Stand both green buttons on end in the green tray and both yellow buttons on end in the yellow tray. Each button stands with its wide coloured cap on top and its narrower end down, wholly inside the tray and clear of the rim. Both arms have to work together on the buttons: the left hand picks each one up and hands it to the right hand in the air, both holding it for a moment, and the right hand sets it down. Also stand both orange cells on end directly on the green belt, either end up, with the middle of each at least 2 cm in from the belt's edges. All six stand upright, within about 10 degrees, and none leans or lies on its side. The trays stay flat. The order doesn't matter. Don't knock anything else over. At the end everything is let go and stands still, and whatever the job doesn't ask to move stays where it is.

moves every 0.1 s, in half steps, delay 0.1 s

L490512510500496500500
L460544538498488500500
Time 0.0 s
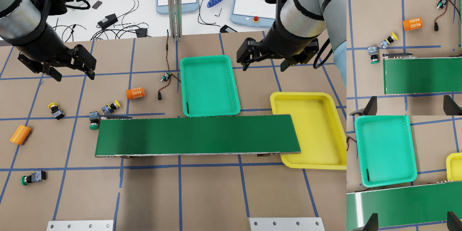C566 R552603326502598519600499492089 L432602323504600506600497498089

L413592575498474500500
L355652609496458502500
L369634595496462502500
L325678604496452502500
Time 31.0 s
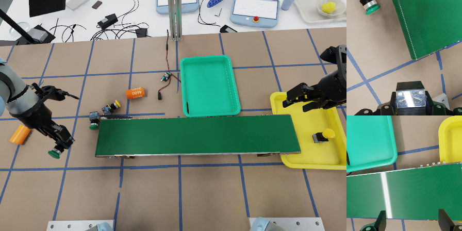C566 R586639315471595507595530490071 L401652294515594469592475469039

R358408521504508522500 L635412561476436500490
R358406519502508522500 L633410561474436500490
R358406519502508520500 L633410561474436500490
R360406519502508520500 L633410561474438500490
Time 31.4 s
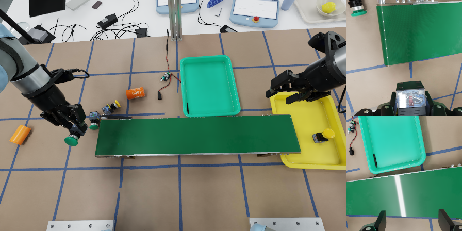C566 R567627318462592509591539486071 L419640302524590464597474500039

R360406519504510520500 L633410563474438500490
R360406521504510520500 L635410563474438500490
R360406521504510520500 L635410563474436500490
R360406521504508520500 L635410563474436500490
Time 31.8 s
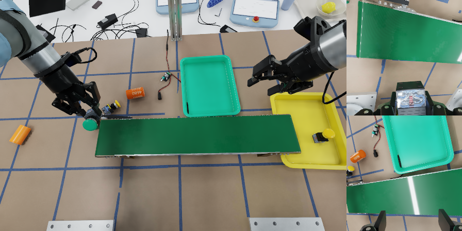C566 R551616321455588512587547483071 L435630309534586462593476528039

R360406521504508522500 L635410563474436500490
R360408521504508522500 L633412563476436500490
R358406521504508522500 L633412563476438502490
R358406521504508522500 L633412563476438502490
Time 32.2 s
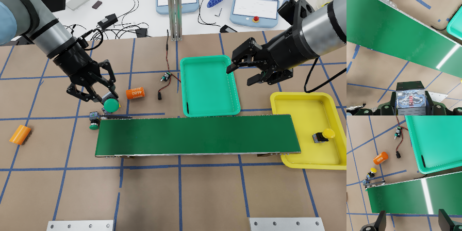C566 R536606323449585515583553481071 L449621316542583463584479551039

R358406521504508520500 L633410563474438500490
R360408519504508520500 L635410563474436500490
R360408519504508520500 L635410563474436500490
R370414519504508522500 L623418557474436500490
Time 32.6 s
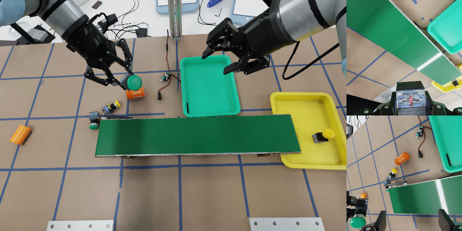C566 R517594326442579519576561479071 L466609324552579468565487575039

R382422517504508522500 L612424553474436500490
R402434513502508520500 L590438543478444500490
R422446511502506516500 L574448535482452500490
R446462506502504512500 L550464524488468500490
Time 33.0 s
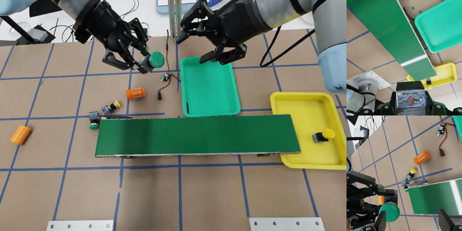C566 R503585328436573522570568477071 L480600331559576474544496590039

R466476504502502506500 L532476516492480500490
R482486502 L516486510496488500490
R490492502 L508492506498494500490
R496494500 L504496504
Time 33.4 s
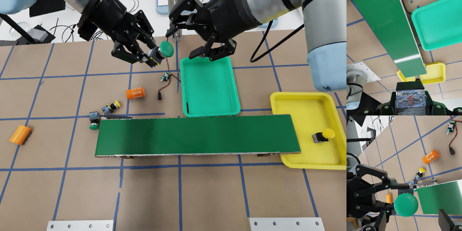C566 R498582329434571523567570477071 L485597333562576478534500594039

R498496500 L502496502
hold
hold
hold
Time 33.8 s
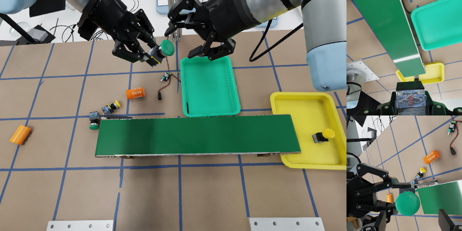C566 R498581329433571523567570477071 L485597333562576478533500594039

hold
L518484492
L534470486
L546460480
L550454478
L542462482
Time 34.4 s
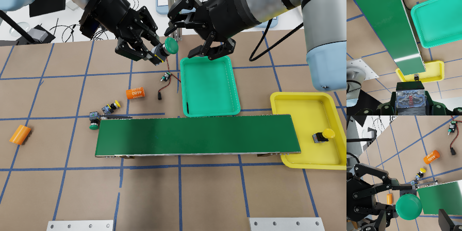C566 R498581329434571523567570477071 L488594333562576478533500594039

L532468484
L520478490
L512486492
L506492494
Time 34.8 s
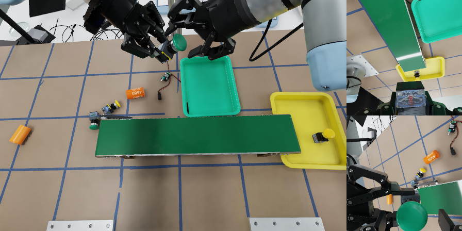C566 R498581329434571523567570477071 L493590331562576478533500594039

L502494496
L500496498
L500496498
hold
R500500500500500500460
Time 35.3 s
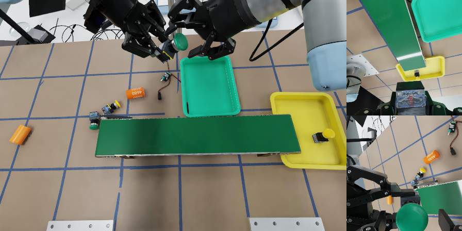C566 R498581329434571523567570477071 L493589330562576478533500594039

R500500500500500500460
R500500500500500500460
hold
R500500500500500500460
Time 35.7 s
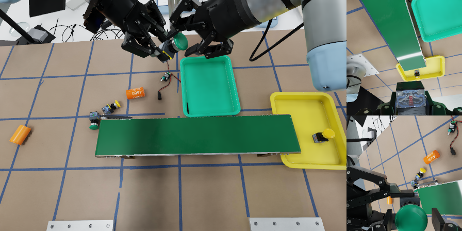C566 R498581329433571523567570477048 L493589330562576478533500594039

R500500500500500500460
R500500500500500500460
R500500500500500500460
hold
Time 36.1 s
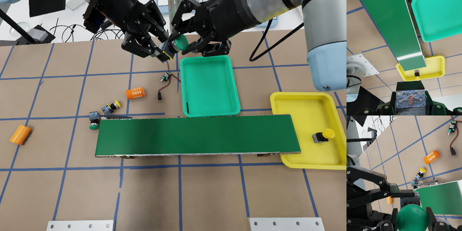C566 R498581329433571523567570477040 L493589330562576478533500594039

hold
L500502500500500500532
L500500500500500500532
L500500500500500500532
L500500500500500500532
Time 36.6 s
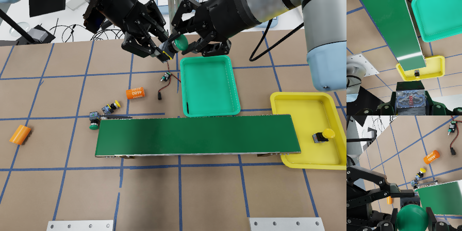C566 R498581329433571523567570477040 L493589330562576478533500594040

L488486504500500500530
L476472508500500500515
L462456512
L454448516
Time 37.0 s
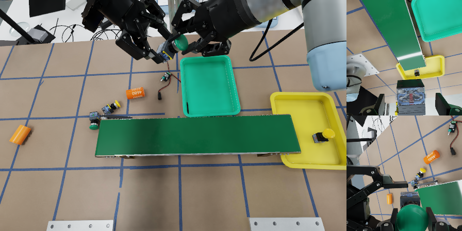C566 R498581329433571523567570477040 L492587330562576478533500594071

L462458514
L472472510
L484484506
L490492504
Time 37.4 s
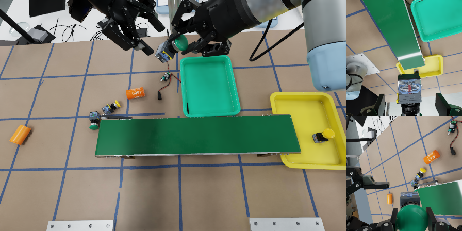C566 R498581329433571523567570477040 L488583332562576478533500594071

L494498502
L496500502
hold
hold
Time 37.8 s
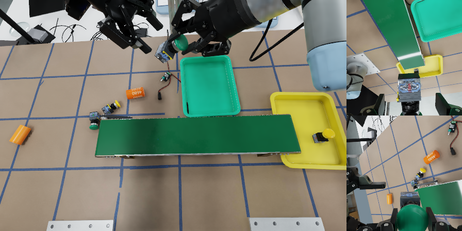C566 R498581329433571523567570477040 L487582332562576478533500594071

R502510512500500498490
R510536542498500490490
R525578586498496476490
R541630634498492462490
R560684675496488446490
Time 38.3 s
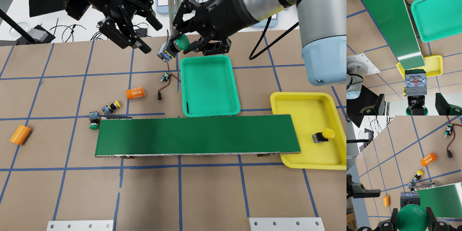C566 R499585333436574523570568477040 L487582332562576478533500594071

R551658646496488454490
R563694663494484446490
R576728671489478438490
R561688637492482450490
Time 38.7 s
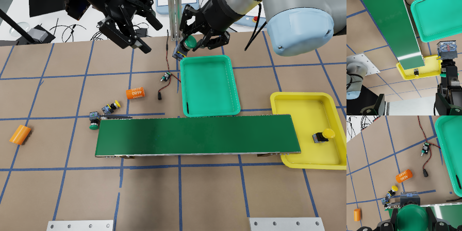C566 R506606353452586519583551480040 L487582332562576478533500594071

R573722645490476444490
R555666604492482458490
R567698609488476452490
R573718609486472448490
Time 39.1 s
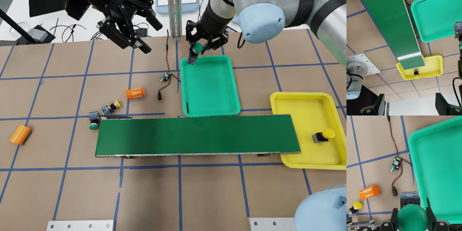C566 R513628368469594512593533485040 L487582332562576478533500594071

R561678585488478458490
R563684581488476458490
R557668568488478462490
R546640554490480468490
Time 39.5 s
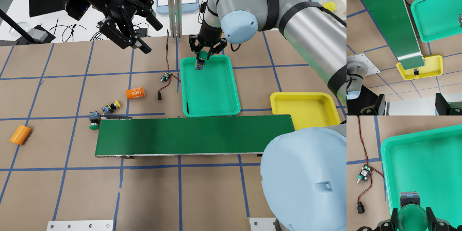C566 R521650380487599505599514493040 L487582332562576478533500594071

R532600538492486478490
R520562522494490486490
R510534512496494492490
R504518506
